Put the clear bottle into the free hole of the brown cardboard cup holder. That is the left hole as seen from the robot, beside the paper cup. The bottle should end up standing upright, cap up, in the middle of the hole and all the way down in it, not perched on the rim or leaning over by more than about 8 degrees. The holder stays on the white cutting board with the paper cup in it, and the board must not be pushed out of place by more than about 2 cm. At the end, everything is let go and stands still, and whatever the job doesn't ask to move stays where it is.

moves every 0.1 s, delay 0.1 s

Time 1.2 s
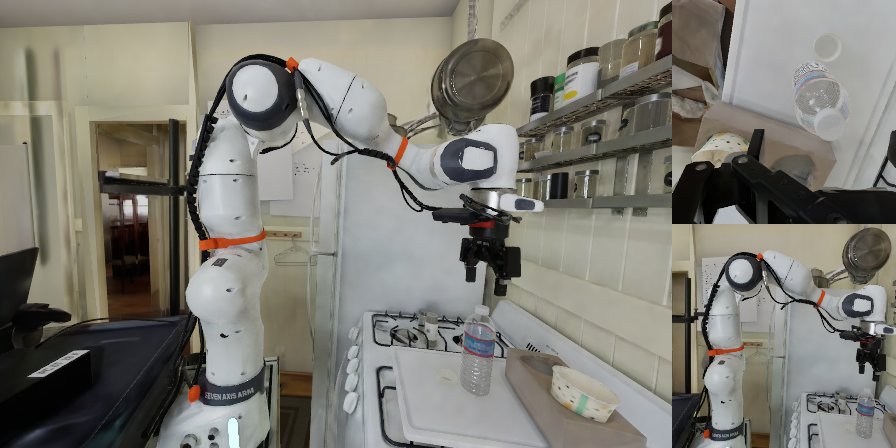C506 R583548379501600498489502599087e464460369

R501495501
R501495501502499502500
R501496500
R502498499
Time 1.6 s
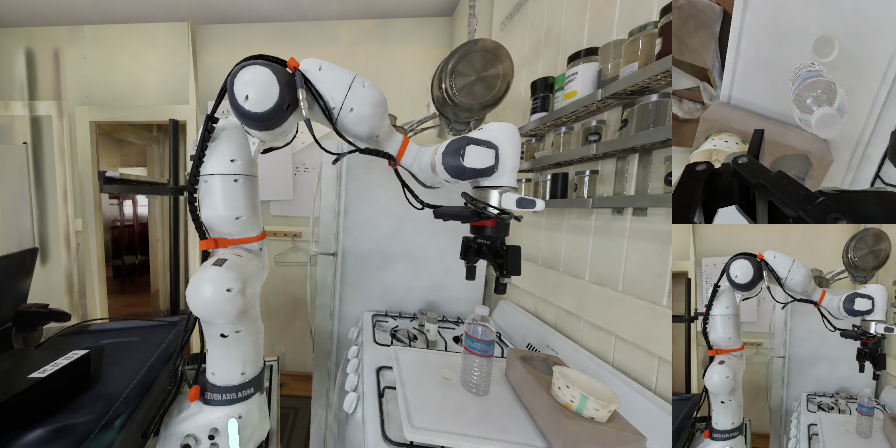C506 R583547379500600499489501599087e464460369

hold
hold
hold
hold
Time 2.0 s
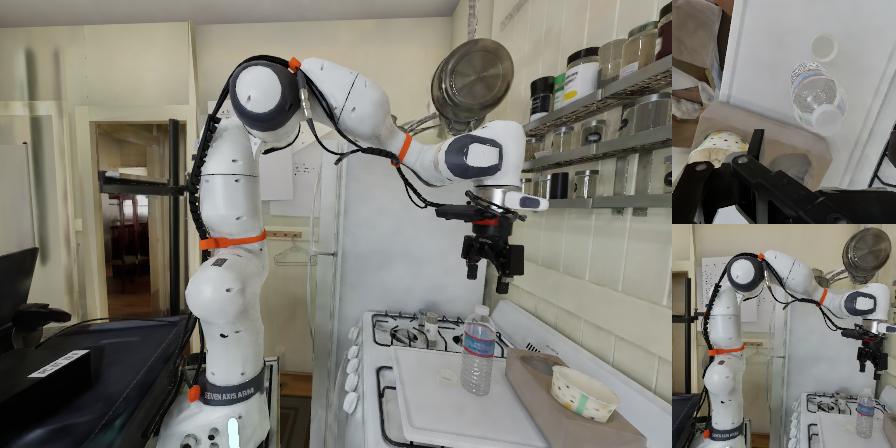C506 R583547379500600500488500599087e465460369

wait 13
R500504503
R501508506
R502521509500500500490
R503534512500500500490
R504541510500500499481
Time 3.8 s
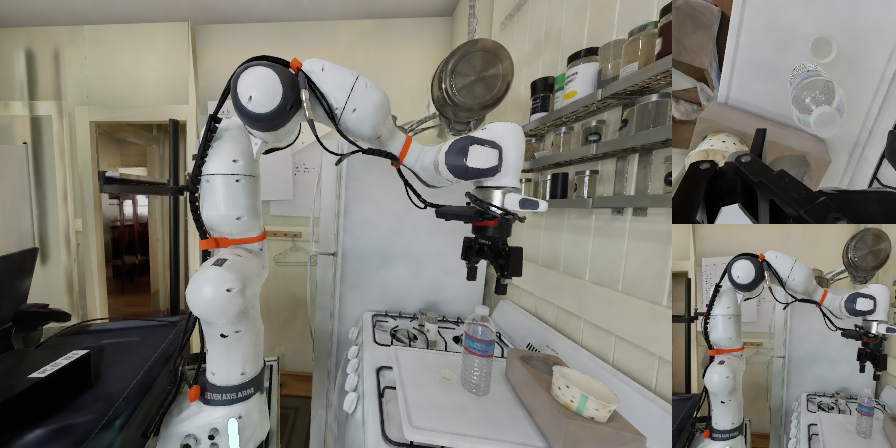C506 R583549380499600500488500599080e466461369

R505543507500501499488
R504535505500501499486
R503527504500502498495
R503517504500502498460
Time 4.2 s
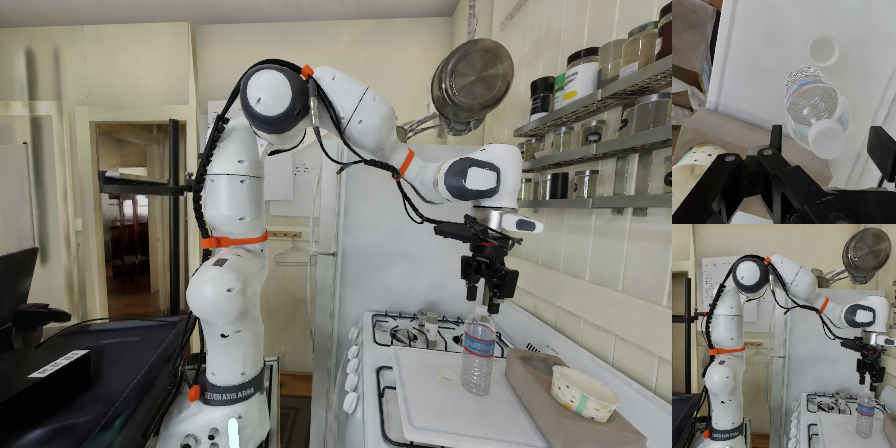C506 R583558381498600500487500599063e469461370

R503511504500502498460
R502508504500502498460
R503507504500502498460
R502507504500502498464
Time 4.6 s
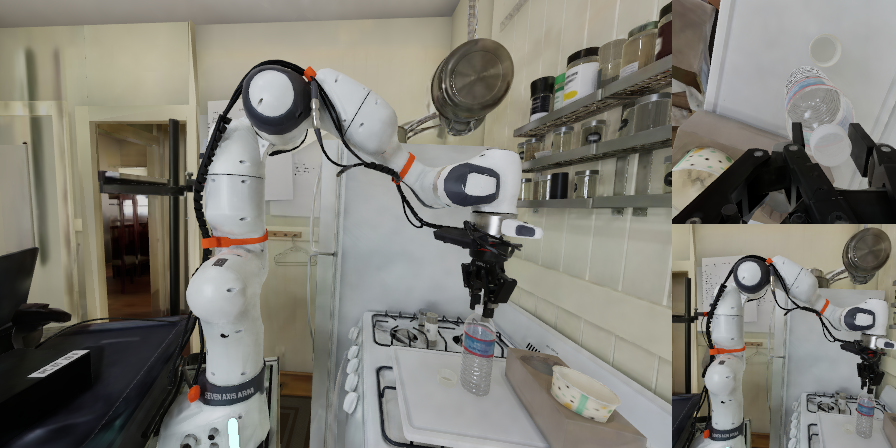C506 R584561381498600500487500599032e470461370

R502507503500502498472
R502507503500501499472
R500507502500501499472
R499507501
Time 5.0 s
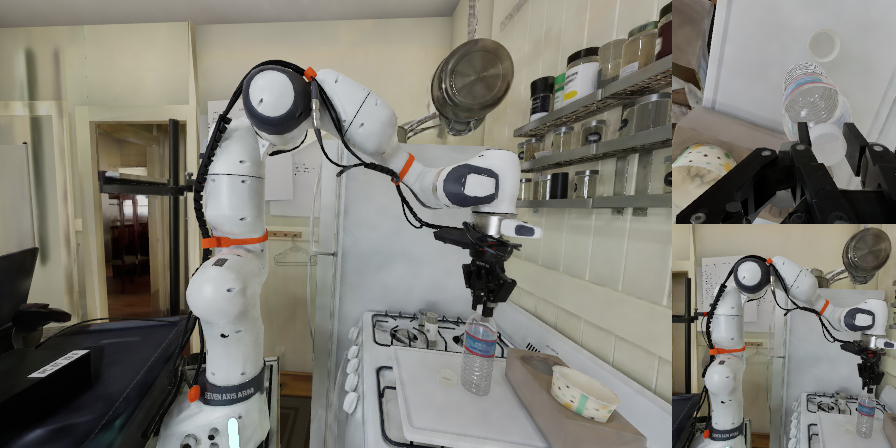C506 R585561382500600500488500599028e470461370

R498507501
R498507500
R497507500
R497507500
R497498500
R497490500
R499475500
R500460500
R510440499
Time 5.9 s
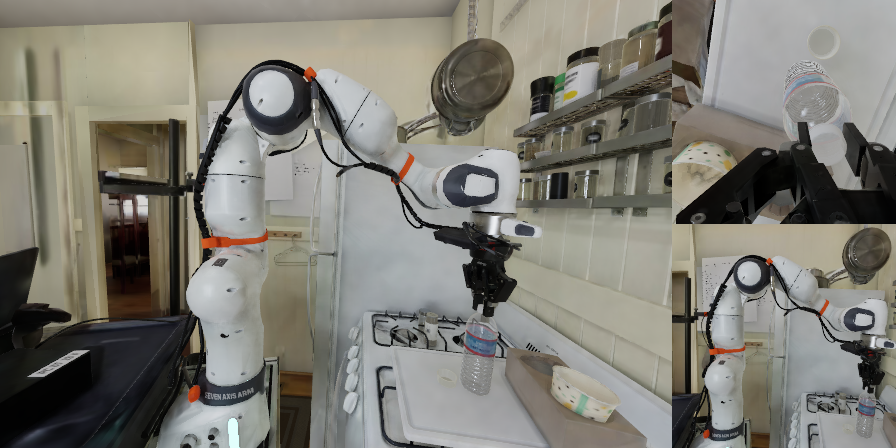C506 R585560382501600500488500599028e470461370

R519425498
R538427497
R553436494
R566459492
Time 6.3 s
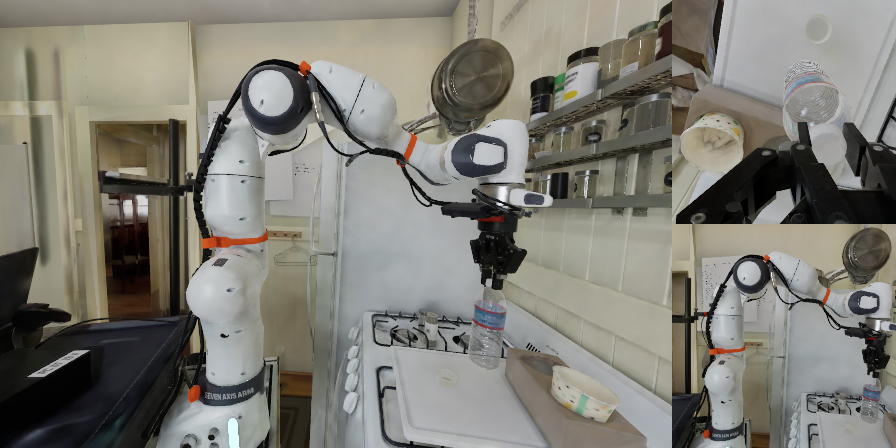C506 R589545382501600500488500599028e469461370

R575479491500500503490
R571494491500500504490
R565500492500499504490
R549499493500498503490
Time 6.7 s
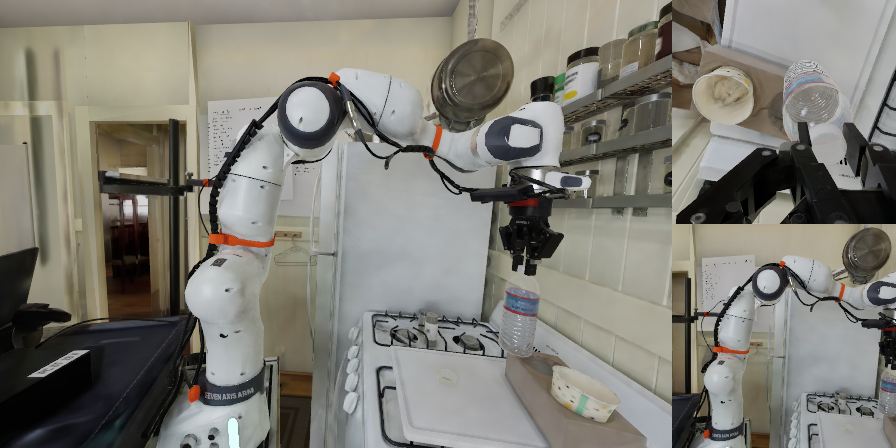C506 R607537381502600500490500600028e486467371

R536495494500497502490
R521490494500497501490
R511486495
R505485495
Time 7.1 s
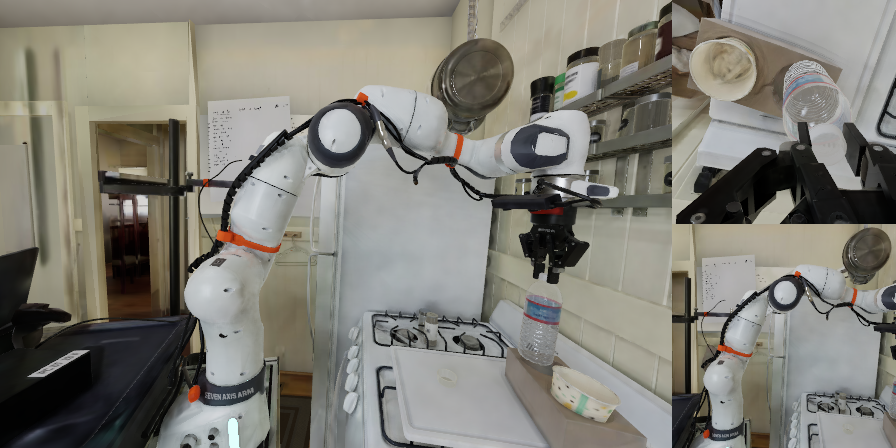C506 R617540381501600500490500600028e497474372

R502486495
R501488495
R501489494
R501491495
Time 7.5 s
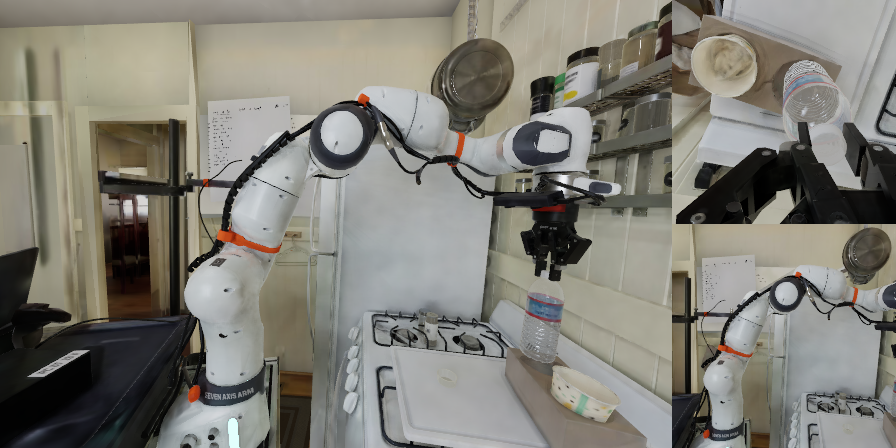C506 R618538381500600500489500599028e498475372

R502494496
R502497498
hold
hold
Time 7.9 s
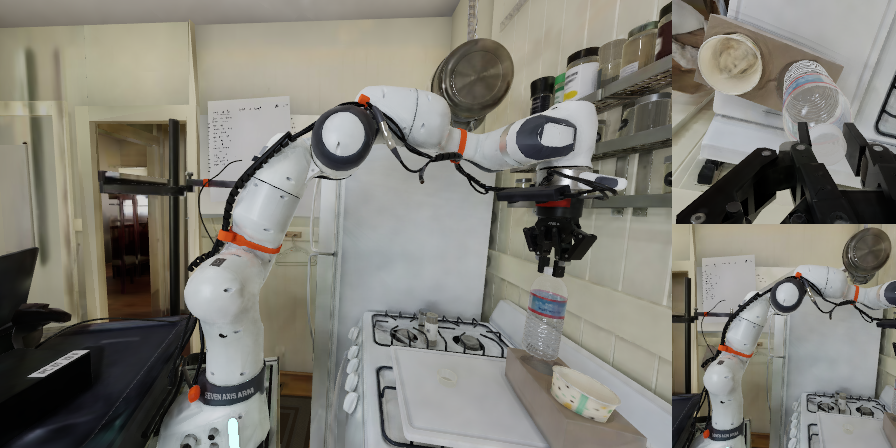C506 R618536379500600500488500599028e499475372

hold
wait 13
R498505501499501499490
R498510501499501497490
R498516501499501496490
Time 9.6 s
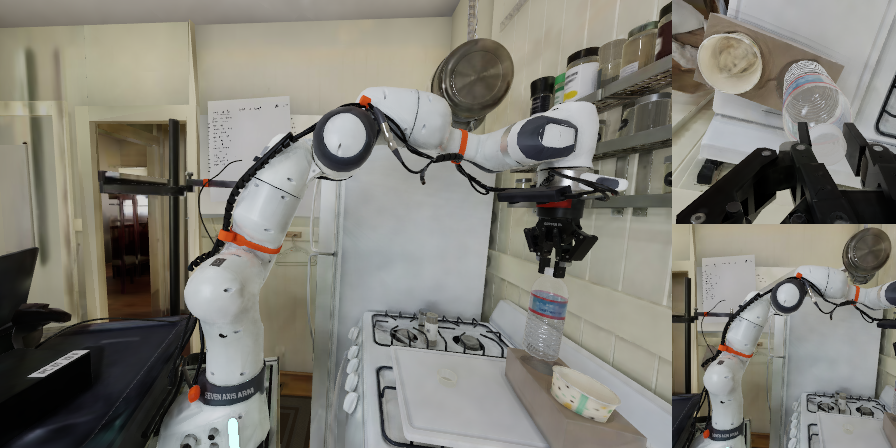C506 R619537379500600500488500599028e499476372

R498521501498501496490
R496523500498501497490
R496523500498501498490
R496524499
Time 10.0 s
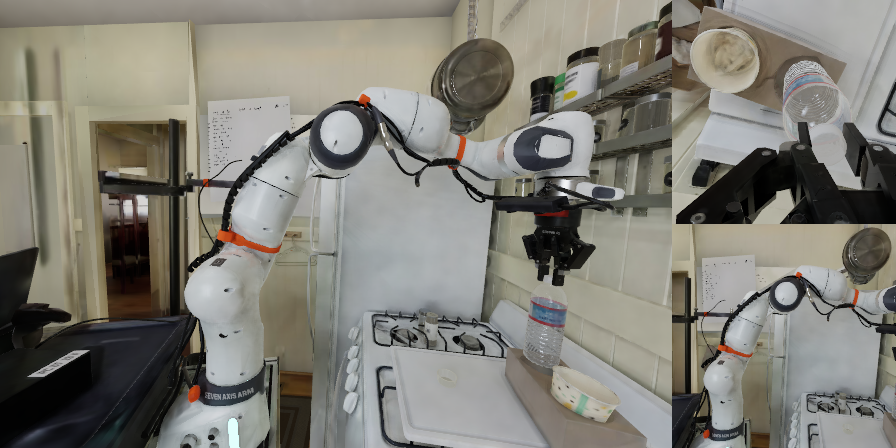C506 R619542380502600500488500599028e498475372

R497525498
R497529498
R497534499
R497536499
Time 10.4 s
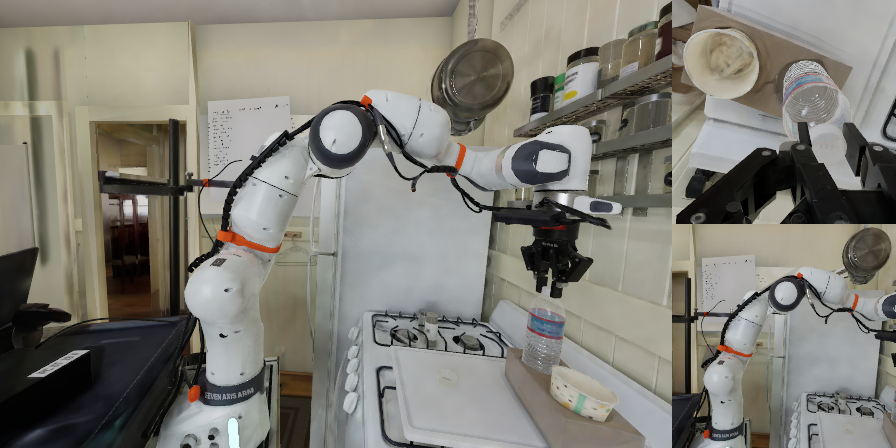C506 R619549380502600500488500599028e498474372

R497535499
R498529499
R499524499
R500515500
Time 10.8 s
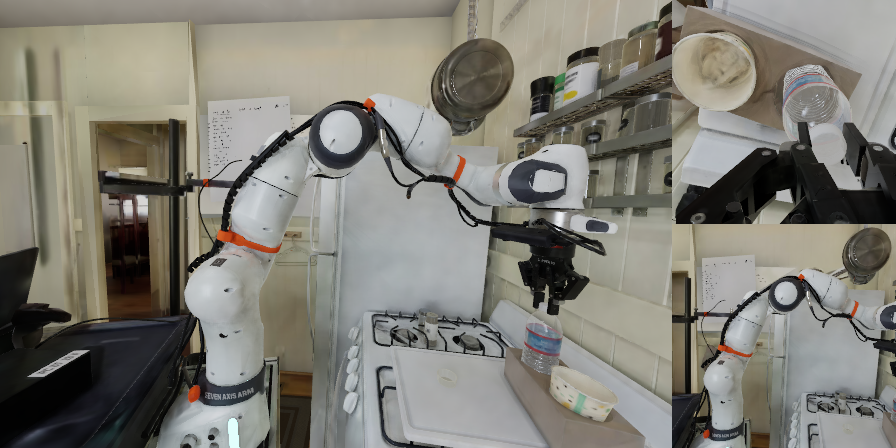C506 R618557380502600500488500599028e498474372

R501510500
R501506500
R501505500
R501505500
